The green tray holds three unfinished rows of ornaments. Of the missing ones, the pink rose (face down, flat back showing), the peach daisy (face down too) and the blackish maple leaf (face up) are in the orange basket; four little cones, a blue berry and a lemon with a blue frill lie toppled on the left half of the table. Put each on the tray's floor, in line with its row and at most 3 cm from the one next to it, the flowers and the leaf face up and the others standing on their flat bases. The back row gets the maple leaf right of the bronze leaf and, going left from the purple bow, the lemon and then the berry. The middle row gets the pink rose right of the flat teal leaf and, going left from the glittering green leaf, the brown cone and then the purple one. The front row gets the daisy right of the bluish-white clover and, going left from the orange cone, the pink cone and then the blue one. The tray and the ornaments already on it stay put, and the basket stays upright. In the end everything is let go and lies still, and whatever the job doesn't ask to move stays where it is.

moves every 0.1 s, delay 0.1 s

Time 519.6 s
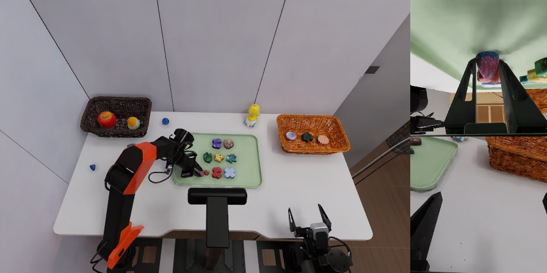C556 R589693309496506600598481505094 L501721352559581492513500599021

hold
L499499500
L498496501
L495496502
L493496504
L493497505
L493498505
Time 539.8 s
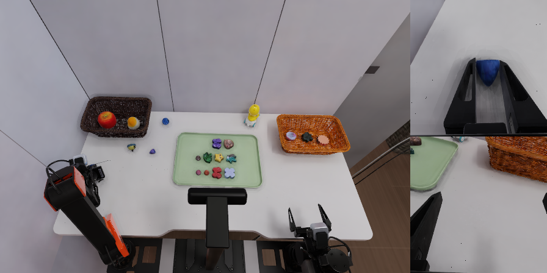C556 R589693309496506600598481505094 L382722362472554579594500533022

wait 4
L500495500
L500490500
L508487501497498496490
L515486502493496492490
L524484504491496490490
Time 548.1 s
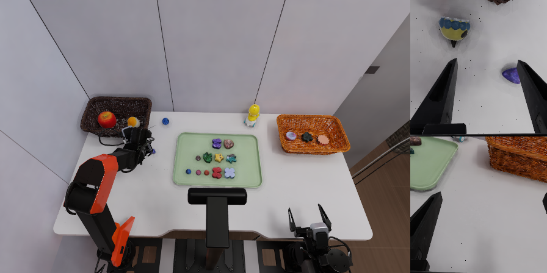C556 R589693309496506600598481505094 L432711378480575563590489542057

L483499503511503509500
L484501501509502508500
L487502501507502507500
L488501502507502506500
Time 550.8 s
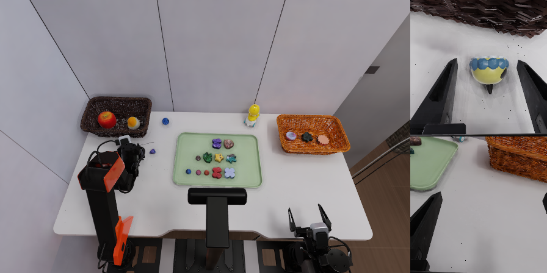C556 R589693309496506600598481505094 L420720386473546585595501530057

L500503502500500500460
L500501501500500500460
L500500501500500499460
L500500501500500499462
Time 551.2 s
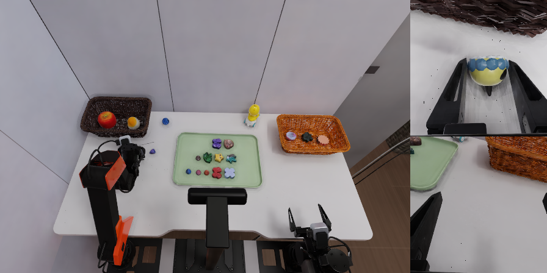C556 R589693309496506600598481505094 L420721387473546585595501530039

L500499501501500500462
L500500500500500500462
hold
hold
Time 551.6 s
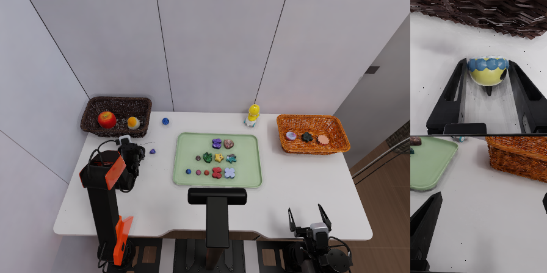C556 R589693309496506600598481505094 L420720387473546585595500530039

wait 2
L500495500
L500490500
L505486499499498495490
L511484498497495491490
L519482497496493489490
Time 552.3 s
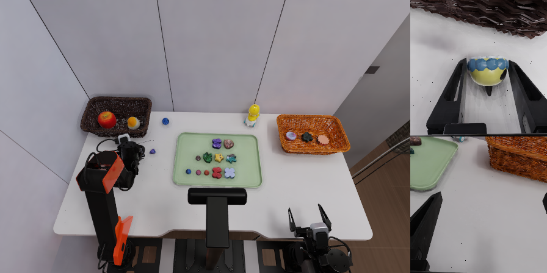C556 R589693309496506600598481505094 L420719386473550582594497533039

L524481498497492487490
L527481499497492486490
L528483500496492485490
L530484501496492485490
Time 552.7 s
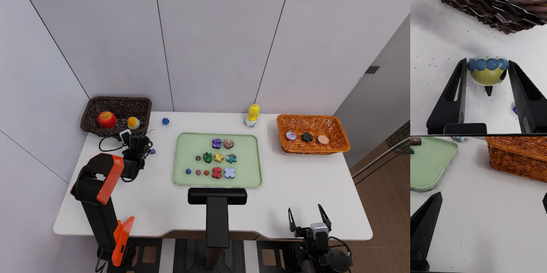C556 R589693309496506600598481505094 L429715385474562574587482546039

L530486502495491485490
L531489504494492486490
L532492505492492486490
L533498505490492486490
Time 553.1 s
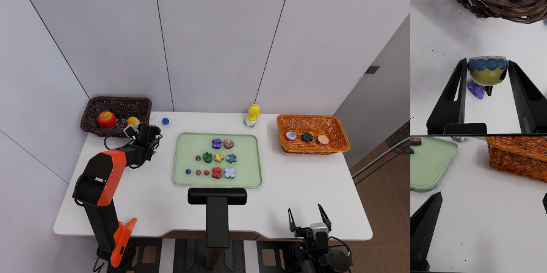C556 R589693309496506600598481505094 L440709385478573565574468560039

L534500505489493486490
L534502505490493486490
L533502506490492486490
L533504505490492486490
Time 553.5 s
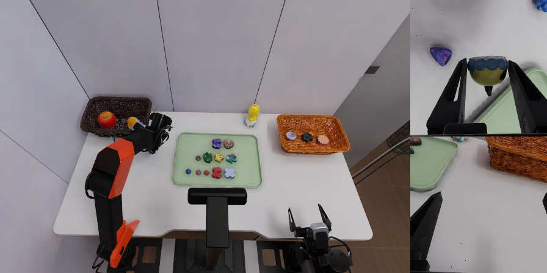C556 R589693309496506600598481505094 L453709386488585552557463573039

L533505506490492486490
L534507505491492486490
L534507505492492485490
L533508503491492485490
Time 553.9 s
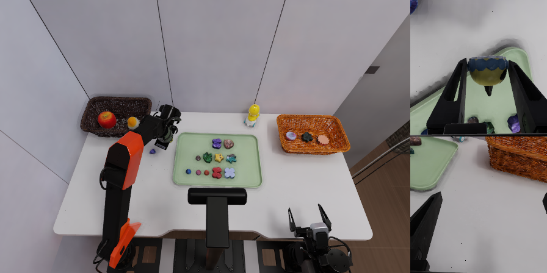C556 R589693309496506600598481505094 L466709388502592540539462584039

L532507503492491486490
L532508504492491486490
L533509503492492485490
L531509503492491485490
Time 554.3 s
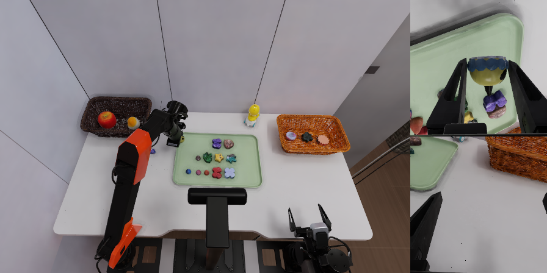C556 R589693309496506600598481505094 L479711389518593531518466592039

L530509502492491485490
L530509502492491486490
L529509502492491486490
L528510502492491486490
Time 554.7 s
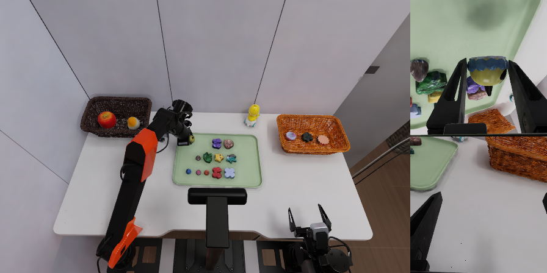C556 R589693309496506600598481505094 L490713390535591524497475597039

L525510502492491486490
L516507501495495492490
L513507500495496493490
L515507500494494491490
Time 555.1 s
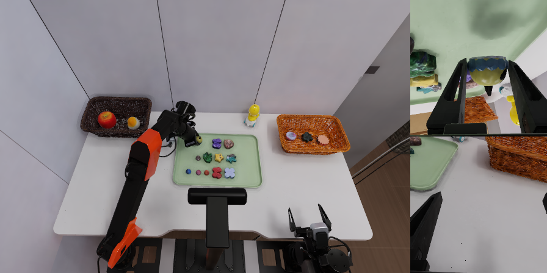C556 R589693309496506600598481505094 L498716391546586520483486598039

L514507500495495492490
L511508498495496494490
L510507499496496495490
L509507499496497496490
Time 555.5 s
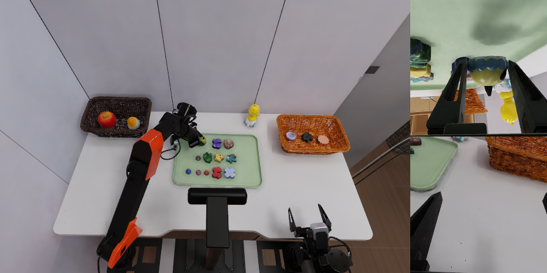C556 R589693309496506600598481505094 L502718391554582518474495597039

L508506499497498496490
L505507499498499498490
L502508498
L502505498
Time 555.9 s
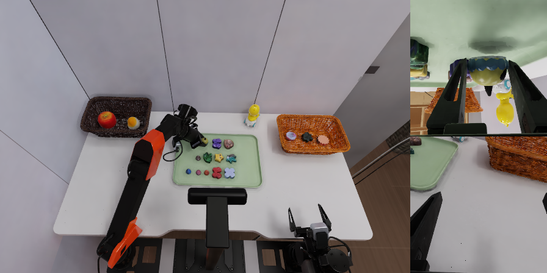C556 R589693309496506600598481505094 L504720391557581517471500596039

L502503498500500500514
L502501499500500499514
L502501498500501500512
L502499498
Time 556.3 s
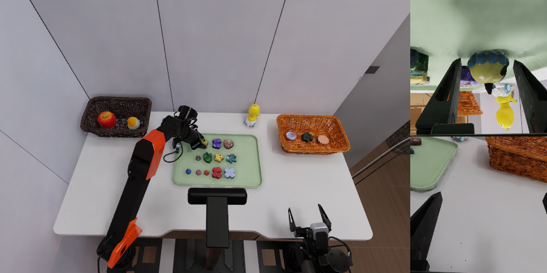C556 R589693309496506600598481505094 L504722391557581517471500596051

L502500499
hold
hold
hold
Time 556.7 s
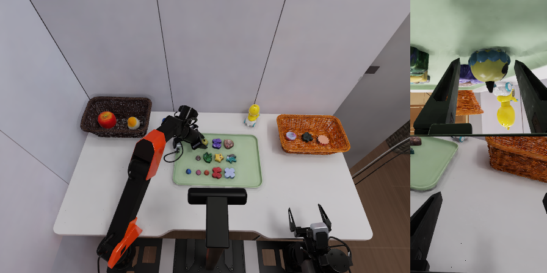C556 R589693309496506600598481505094 L505721391557580517471500596052

hold
L499494499
L498489499
L484488495499500501500
L471488492499500502500
L461489491
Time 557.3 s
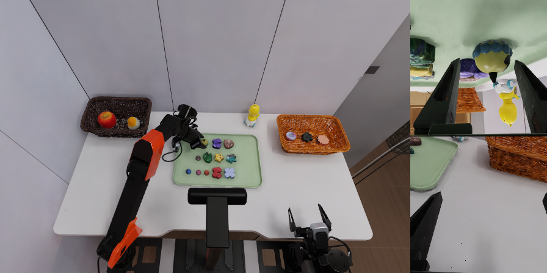C556 R589693309496506600598481505094 L502719389556581516473500596052

L460489492501498501500
L471491494
L472491494501498499490
L468493493502498499490
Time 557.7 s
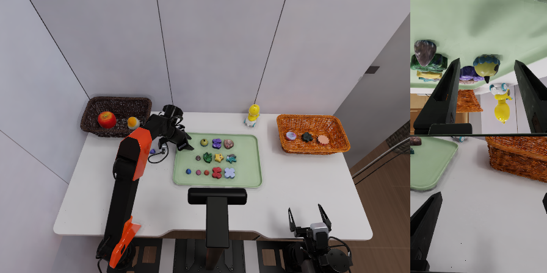C556 R589693309496506600598481505094 L489716386554582516471500596050

L468495494502498500494
L468493493502498499500
L466494492502498498500
L467496493502497499500
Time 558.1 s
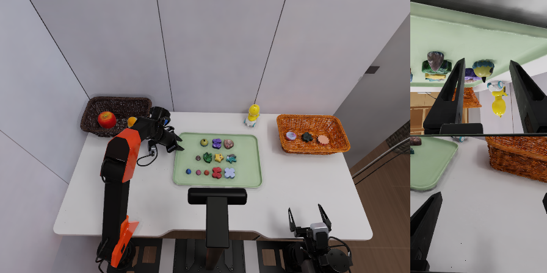C556 R589693309496506600598481505094 L477715383555581518470499595042

L467496494503497499500
L465496493504497498500
L467497494503497499500
L468497494503497499500
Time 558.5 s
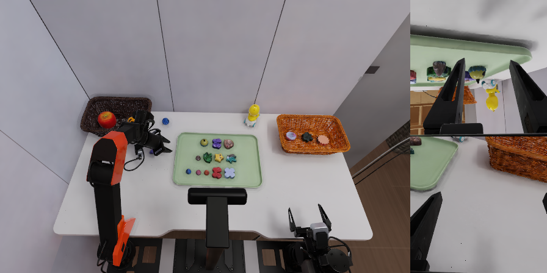C556 R589693309496506600598481505094 L464715381556580523467496594042

L468497494504497498500
L471499495503497499500
L476498496503498499500
L479499497503499498500
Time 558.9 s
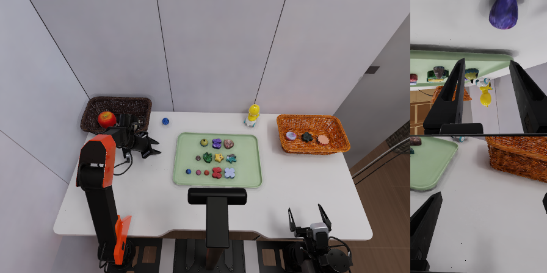C556 R589693309496506600598481505094 L454714379557577528464492593042

L480499498503498499500
L483500499
L490499499
L491500499501500499500
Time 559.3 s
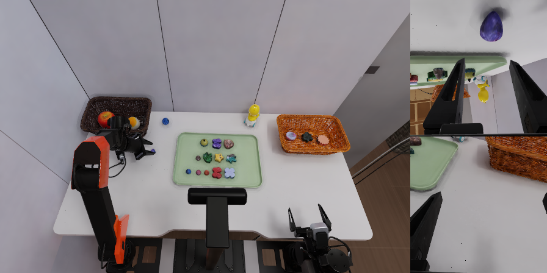C556 R589693309496506600598481505094 L447714378557576531463490592042

L492499499
L490500499501499499500
L491500500
L490501499501499499500
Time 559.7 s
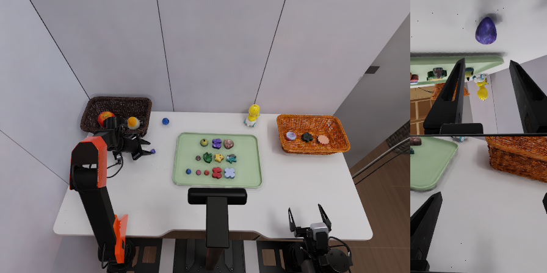C556 R589693309496506600598481505094 L445714378558574532463488592042

L491500499
L494501499
L497500500
hold
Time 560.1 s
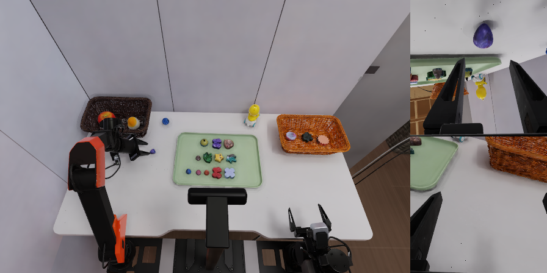C556 R589693309496506600598481505094 L443714378559574533463488592042

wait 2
L502507501501503500500
L505512503501506500500
L505513502500505499500
L505512502
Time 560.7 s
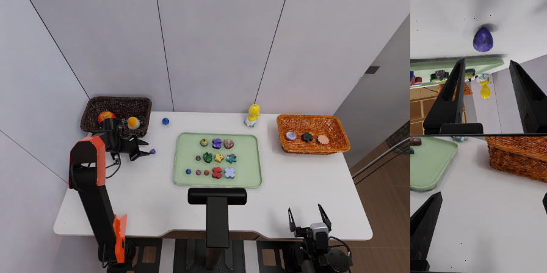C556 R589693309496506600598481505094 L443716378560573532467487593042

L505510502
L505509501
L505509501
L504508501
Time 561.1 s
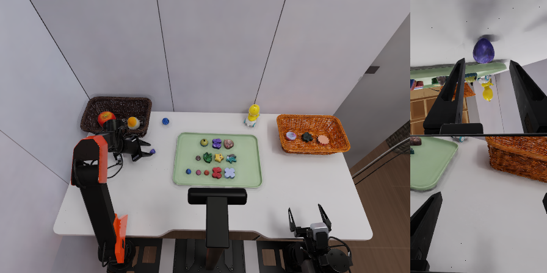C556 R589693309496506600598481505094 L444719380561573531468486594042

L504508501
L505508501
L504506500
L502504499499500501460
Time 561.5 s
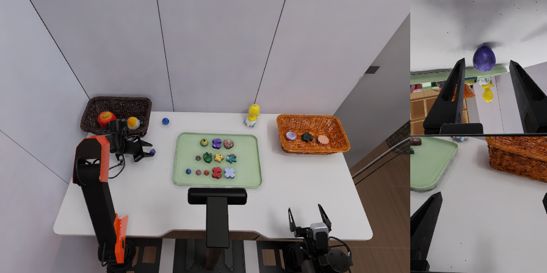C556 R589693309496506600598481505094 L446721380561572531469486594042

L501502500499500501460
L501501500499500500473
L501501500499500500479
L501501500500500500479
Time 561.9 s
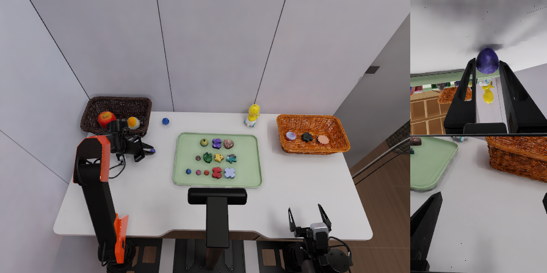C556 R589693309496506600598481505094 L446721380561573531469486594022

L501501500500500500479
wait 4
L500500499500500500514
L500500499500500500510
L500500500499500500507
hold
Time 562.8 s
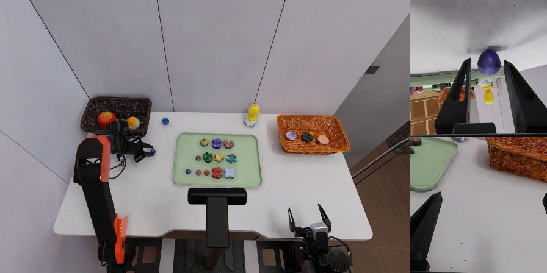C556 R589693309496506600598481505094 L446722380561573531469487594031

hold
hold
L501501500
L502502501
L502502501
